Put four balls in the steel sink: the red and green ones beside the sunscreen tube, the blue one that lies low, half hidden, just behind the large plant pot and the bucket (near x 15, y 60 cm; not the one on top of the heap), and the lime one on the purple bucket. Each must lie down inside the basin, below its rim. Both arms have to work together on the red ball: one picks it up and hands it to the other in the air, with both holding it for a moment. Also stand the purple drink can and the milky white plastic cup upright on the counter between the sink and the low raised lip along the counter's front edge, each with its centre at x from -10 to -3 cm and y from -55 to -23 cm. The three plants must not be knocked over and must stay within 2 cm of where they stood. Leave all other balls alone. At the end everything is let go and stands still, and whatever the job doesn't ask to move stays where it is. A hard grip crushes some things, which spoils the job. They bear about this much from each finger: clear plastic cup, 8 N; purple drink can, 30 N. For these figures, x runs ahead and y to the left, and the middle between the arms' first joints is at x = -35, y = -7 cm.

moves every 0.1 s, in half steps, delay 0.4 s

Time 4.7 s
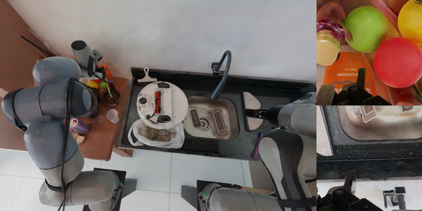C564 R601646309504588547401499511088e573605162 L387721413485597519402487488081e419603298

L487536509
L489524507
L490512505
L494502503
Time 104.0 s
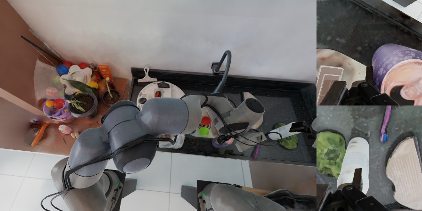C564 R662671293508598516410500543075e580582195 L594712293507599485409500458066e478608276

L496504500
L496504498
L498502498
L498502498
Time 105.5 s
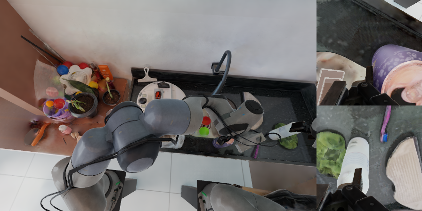C564 R662671293508598516410500543075e580582195 L595714293507599484409500458066e480610277

L500476502
L498462504
L495432509
L491406509
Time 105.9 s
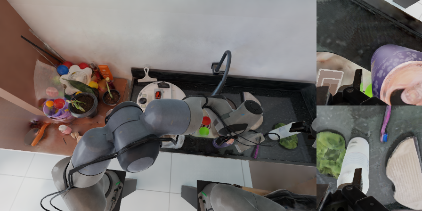C564 R662671293508598516410500543075e580582195 L595715293507598484409500458087e480610277

L485376512
L483358512
L469360513498508500500
L457374514496512502500
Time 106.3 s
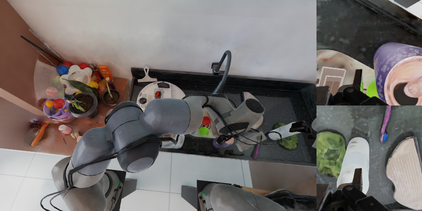C564 R662671293508598516410500543075e580582195 L596710295507599485410500457087e479609276

L424402520497526506500
L398426524497540508500
L364452529497554512500
L338470530497564514500
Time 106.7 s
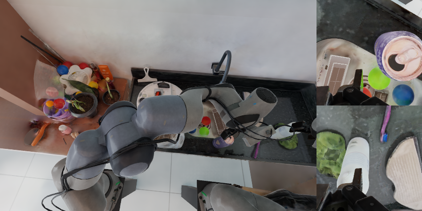C564 R662671293508598516410500543075e580582195 L594692298506599487409500459087e476604274

L316482530500570516500
L306484527502574516500
L300486526504576518500
L295486524504576518500
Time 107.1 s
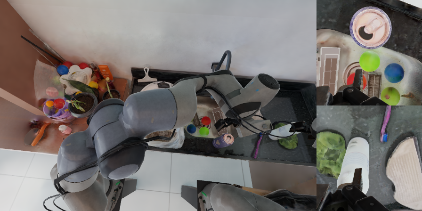C564 R662671293508598516410500543075e580582195 L579683305497599487402494482087e469598273

L296492526504576520500
L294498528504576522500
L294508528502576524500
L296514530500576524500
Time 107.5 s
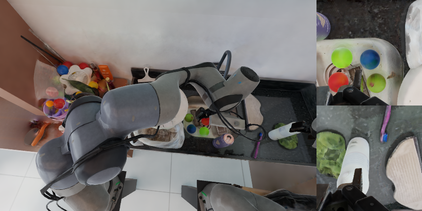C564 R662671293508598516410500543075e580582195 L554682312485598490403487520087e458590268

L300520530497576526500
L304526531494576525500
L310532531491574527500
L312538529489574527500
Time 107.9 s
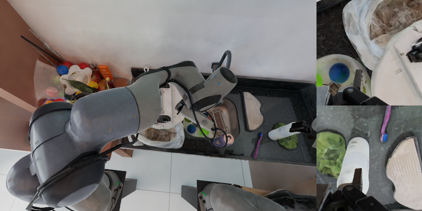C564 R662671293508598516410500543075e580582195 L527683317472596496419479555087e449583260

L316542526487572529500
L319546524485570530500
L321548522483570532500
L323548519481570532500
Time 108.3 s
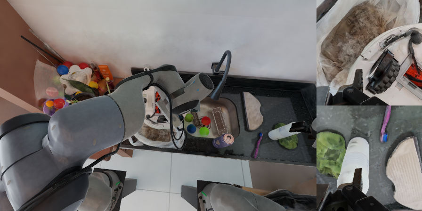C564 R662671293508598516410500543075e580582195 L500689323459591503449474582087e442579252

L325548519481570532500
L325548519479570532500
L335544516481566530500
L345540513481562528500
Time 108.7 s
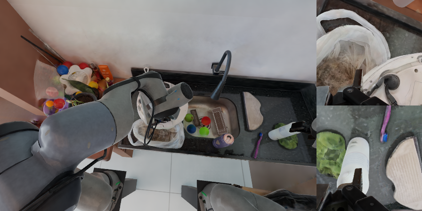C564 R662671293508598516410500543075e580582195 L475697328446584510484478596087e439578249

L368530509484554524500
L388522507486546519500
L416510502489536513500
L438504500493528509500
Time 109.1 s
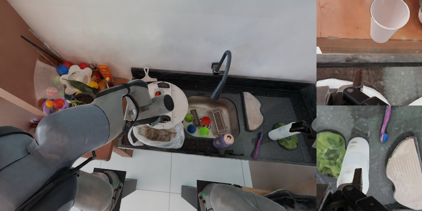C564 R662671293508598516410500543075e580582195 L451706332438576520520490598087e436578248

L460494498497520506500
L474490497500514504500
L481486496500510502500
L485486495502508500500
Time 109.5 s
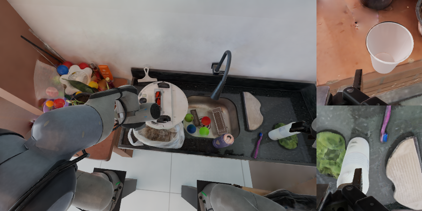C564 R662671293508598516410500543075e580582195 L438711334436572526537499593087e435578248

L485486495502508500500
L485486495502506500500
L485486495
L488488497
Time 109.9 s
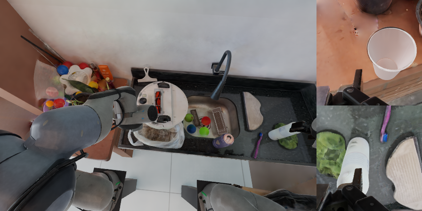C564 R662671293508598516410500543075e580582195 L437712334435571528540501592087e434577248

L494492499
hold
hold
L504506502
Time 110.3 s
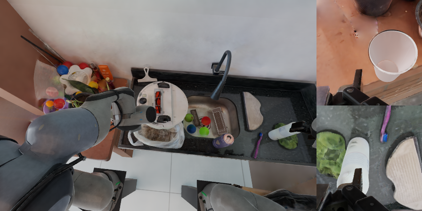C564 R662671293508598516410500543075e580582195 L435710333436571530542500591087e434577245

L504506504
L504506504
L504506502
L504506502
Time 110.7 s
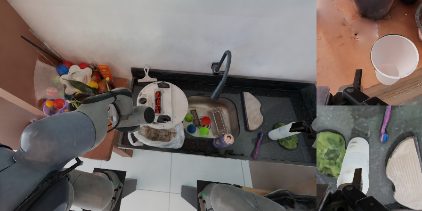C564 R662671293508598516410500543075e580582195 L435709333436571531543499590087e433577243

L504506502
L502506502
L502506502
L500506502
L502504504
L502502504
L502500504
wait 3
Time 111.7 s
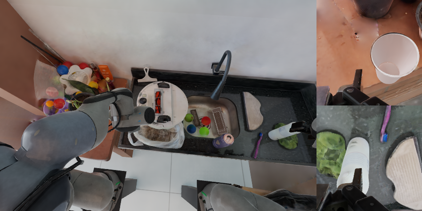C564 R662671293508598516410500543075e580582195 L435710333436571530543500590087e433577243

hold
hold
L498512500
L496526500
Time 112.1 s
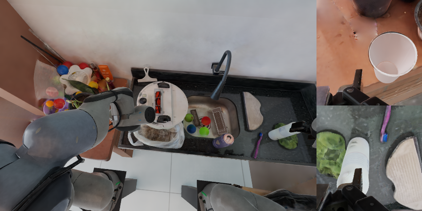C564 R662671293508598516410500543075e580582195 L435710334436571530543500590087e433577244

L496554502
L494578505
L493598509
L489608515
L480598520496500496500
